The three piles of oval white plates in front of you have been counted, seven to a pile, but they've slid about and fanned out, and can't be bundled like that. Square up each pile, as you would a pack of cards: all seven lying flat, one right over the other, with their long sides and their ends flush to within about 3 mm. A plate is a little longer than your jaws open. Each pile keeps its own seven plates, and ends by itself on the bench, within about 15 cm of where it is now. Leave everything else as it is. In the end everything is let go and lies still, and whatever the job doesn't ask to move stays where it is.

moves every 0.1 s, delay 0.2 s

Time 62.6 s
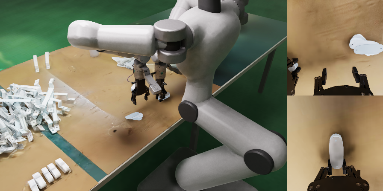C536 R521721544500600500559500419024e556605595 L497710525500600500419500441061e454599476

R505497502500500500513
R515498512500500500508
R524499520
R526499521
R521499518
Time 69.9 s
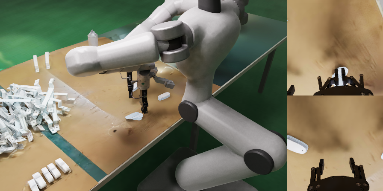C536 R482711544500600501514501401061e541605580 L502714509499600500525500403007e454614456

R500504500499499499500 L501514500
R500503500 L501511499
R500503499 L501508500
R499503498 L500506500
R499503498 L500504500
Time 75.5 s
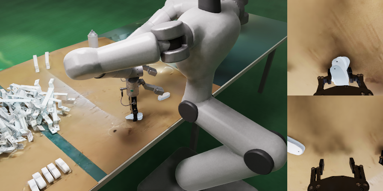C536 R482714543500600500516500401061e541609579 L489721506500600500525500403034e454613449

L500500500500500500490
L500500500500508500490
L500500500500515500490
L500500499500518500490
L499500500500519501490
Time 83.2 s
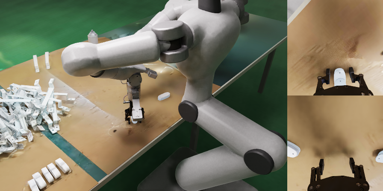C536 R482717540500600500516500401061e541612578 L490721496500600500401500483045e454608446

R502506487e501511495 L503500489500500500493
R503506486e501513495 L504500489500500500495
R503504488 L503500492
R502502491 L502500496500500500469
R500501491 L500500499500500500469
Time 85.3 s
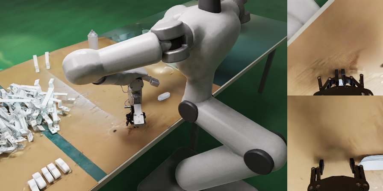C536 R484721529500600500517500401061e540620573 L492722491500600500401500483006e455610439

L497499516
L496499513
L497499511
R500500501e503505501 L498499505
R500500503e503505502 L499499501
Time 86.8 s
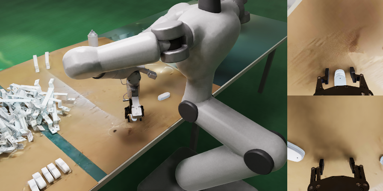C536 R482720546500600500517500401061e544619579 L489720503501600500401501483050e454611448

R499499502e495489499 L494500529
R498498504 L494499529501500501492
R498499502 L496500520500500501492
R499499500 L498501509500500500493
L499500503e501504499
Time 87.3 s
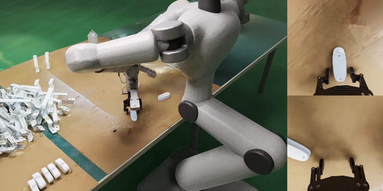C536 R481719548500600500517500401061e543616580 L487720516500600500401500483045e454612459

L499500500500500500492
Re496493498 L500501499500500500493
Re496492498 L499501500500500500486
R499499502 L500501499500500500490
L500501499500500500486
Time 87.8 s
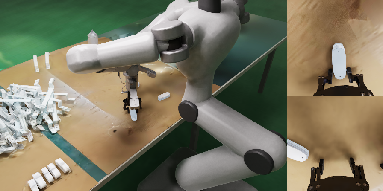C536 R481719548500600500517500401061e543615579 L487721518500600500401500483033e454614460

L500500499500500500491
L500500499500500500494
L500500499500500500495
L500500500500500500495
L500499500500500500514
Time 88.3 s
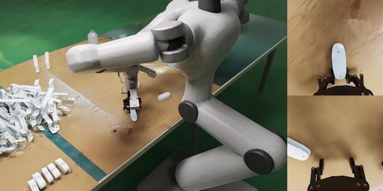C536 R481719548500600500517500401061e543614579 L487721518500600501401500483023e454614460

L500498500500500500511
L501497497500500500520
L500497495500500500513
L502498482500499500508
L504499470
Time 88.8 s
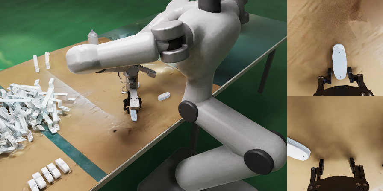C536 R481719548500600500517500401061e542614579 L487720517500600500401501483041e454613458

L506500468
L506501472
L505502474
L503502484499500500494
L502501494499500500494
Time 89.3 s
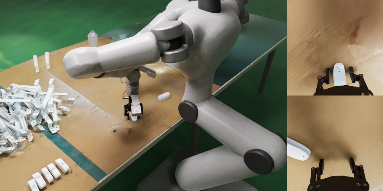C536 R481719548500600500517500401061e542614579 L489720504500600501401500483046e454612449

Re498495499 L501501500500500500490
Re497495499 L501501500500500500493
R499499502 L500501500500500500486
L500501500500500500490
L500501500500500500487
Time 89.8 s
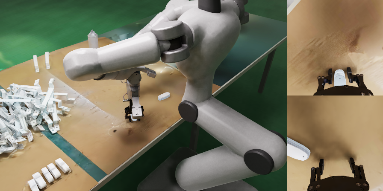C536 R481719548500600500517500401061e542613579 L489721501500600500402500483033e454612446

L500501500500500500492
L500501500500500500495
L500501500500500500495
L500500500500500500495
R500501496 L500499500500500500514
R501501491 L500498500500500500512
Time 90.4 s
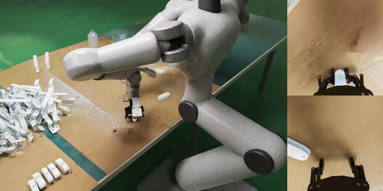C536 R481719548500600500517500401061e542613579 L490721501500600500401500483023e454612446

R503502482 L501498495500500500512
R506504475 L501498491
R505503480 L501498493
R504502483 L502499492500500500496
R503502483 L502499490500500500495
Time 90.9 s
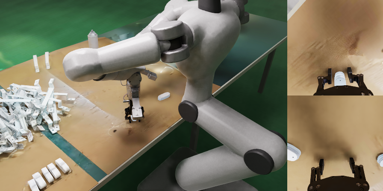C536 R482720542499600500517500401061e541613577 L490721499500600500401500483037e454612444

R504502481e500511495 L502500488
R503502487e502511498 L502500493
R504502488 L501500497499500499467
R504501491 L501500499498500499467
R502500489 L500500500497500500479
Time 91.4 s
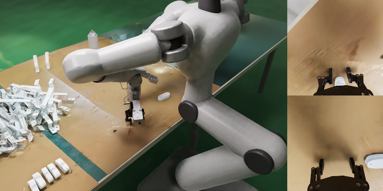C536 R483720535499600501517501401061e540616575 L490721495500600500401500483027e455611441

R502501490 L499499502
R502501491 L499499502499500500500e500503501
R502501491e502509498 L499502501
R502500491e503510498 L499505500
R503501492 L499504500
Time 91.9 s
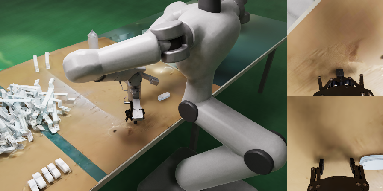C536 R484720532499600501517501401061e540617574 L491721495501600496401500483000e455612443

R502501497
hold
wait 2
L500500502
R501501499 L500500504499501500500
L500500507
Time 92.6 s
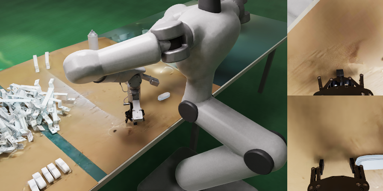C536 R484720530499600500517500401061e540619573 L490722495501600496402500483000e455613444

L498499509
L497499510
L497499510
L498499508
Re503506500 L498499505
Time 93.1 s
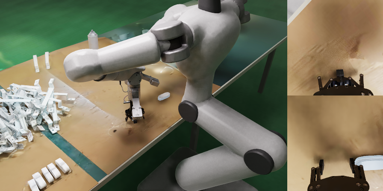C536 R484721530500600500517500401061e541619573 L490722499501600495401500483000e454613447

R500500501e503506501 L498499503
R501501501 L499499502
R499499506 L499499500
R498497511 L499499499
R496494518 L500496498503500500500
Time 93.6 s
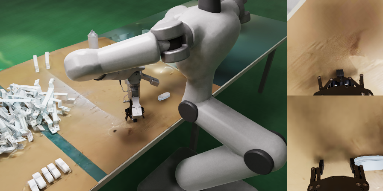C536 R484721530500600500517500401061e541620574 L490722500501600495401500484000e454613448

R494491523 L501492498505500501500
R493488527 L501494497503499500540
R493485530 L500498498501500500540
R493483529 L499500504500500500540
R494483527 L499500509500500500522
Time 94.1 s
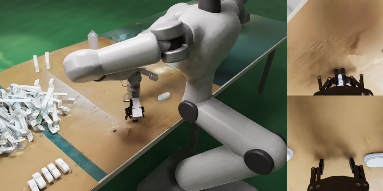C536 R483718539500600499517499401061e543618578 L490720499500600500401500483018e455612445

R494485521 L496499523500500500509
R495487517e498481505 L494499532
R497492510e496482502 L494499525
R497493509 L495500524
R498494502 L495500530
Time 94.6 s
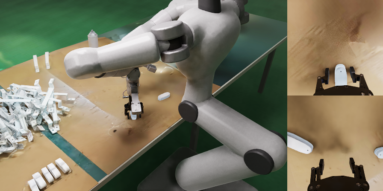C536 R481712549500600499516499401061e545612582 L489720508501600500401501483050e454613452

R499496501 L495500529501501501492
R499498501 L496501520501500501492
R499499501e496491497 L498501508500500500493
R499499502e495490497 L500501503
R498497504
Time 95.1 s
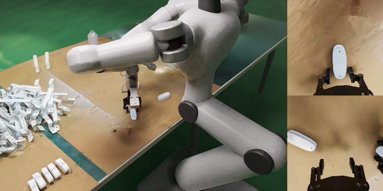C536 R481710549500600499516499401061e544609583 L486720519500600500401500483043e454614461

R498498502
L500500500500500500493
L500501500500500500493
L500501500500500500486
L501501499500500500490
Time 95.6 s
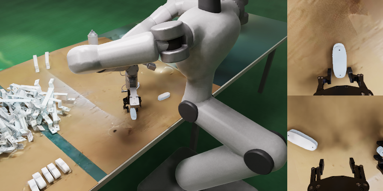C536 R481710550500600500517500401061e543607582 L486721520500600500401500483037e454615461

L501501500500500500487
L500501500500500500492
L500500500500500500495
L500500500500500500495
L500500499500500500495
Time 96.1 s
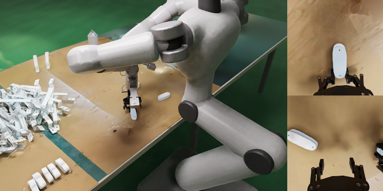C536 R481710550500600500517500401061e543607582 L487721520500600500401500483023e454615461

L500499499500500500514
L500498500500500500512
Re497494498 L500497498500500500520
Re497493498 L500497495500500500513
L503498481500500500508
L505499469
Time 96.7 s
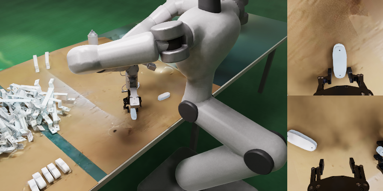C536 R481710550500600500517500401061e543606582 L487720519500600500401500483041e454614460

L506500467
L506501471
L505502473e503502475
L504502483499500499495e503503484
L503501494499500499495
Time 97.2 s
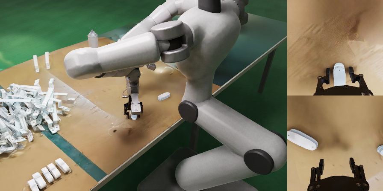C536 R481710550500600500517500401061e542605582 L488720506499600501401500483046e454613450

hold
hold
L500500500500500500493
L500501500500500500493
L500501500500500500486
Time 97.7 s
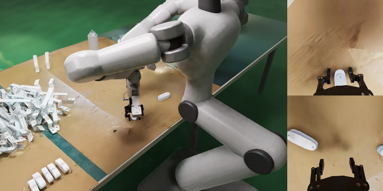C536 R481710550500600500517500401061e542605582 L489721503500600500401500483040e455614447

L500501500500500500490
L500501500500500500486
L500501500500500500491
L500500500500500500495
hold
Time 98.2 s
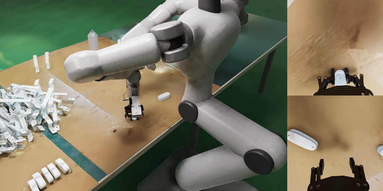C536 R481710550500600500517500401061e542605582 L489721503500600500401500483023e455614447

hold
L500500500500500500506
L500499500500500500514
L500498500500500500510
Re498495498 L500495500500500500518
Re498495498 L499492500500500500511
L498483505500500500526
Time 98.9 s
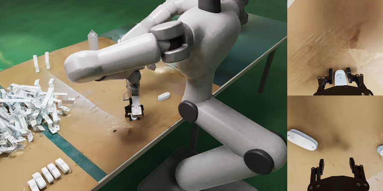C536 R481710550500600500517500401061e542605582 L489721503500600500401500483034e455614447

L498478509500500500520
L497478511501500501513
L498486506
L498490507
L498492508
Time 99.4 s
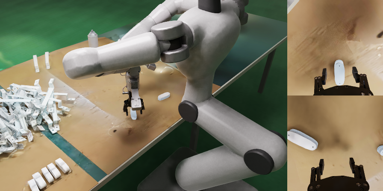C536 R481710550500600500517500401061e542604581 L489713506500600499401500483062e454611447

L497492510
L497494508
L498495506
L498495505
L498495506
